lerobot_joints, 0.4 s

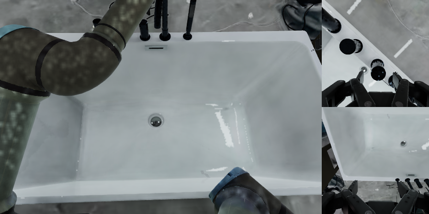R joints 44 -127 110 -96 -71 -42, 376 -376 977, 48 -2 -88, 0 100 -2, 88. L joints 65 -30 28 -87 -94 114, 822 54 673, -5 -5 -100, 67 -74 0, 66. Camera 73 7 1309, 45 -3 -89, -3 -100 1
{"right_j1.pos": 43.7, "right_j2.pos": -126.5, "right_j3.pos": 110.1, "right_j4.pos": -96.0, "right_j5.pos": -71.1, "right_j6.pos": -41.8, "right_grip.pos": 100, "left_j1.pos": 65.2, "left_j2.pos": -30.0, "left_j3.pos": 28.5, "left_j4.pos": -87.1, "left_j5.pos": -94.0, "left_j6.pos": 114.0, "left_grip.pos": 75}

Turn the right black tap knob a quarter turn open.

{"right_j1.pos": 43.7, "right_j2.pos": -126.5, "right_j3.pos": 110.1, "right_j4.pos": -96.0, "right_j5.pos": -71.1, "right_j6.pos": -41.8, "right_grip.pos": 100, "left_j1.pos": 65.1, "left_j2.pos": -29.9, "left_j3.pos": 30.3, "left_j4.pos": -88.9, "left_j5.pos": -94.1, "left_j6.pos": 113.9, "left_grip.pos": 75}
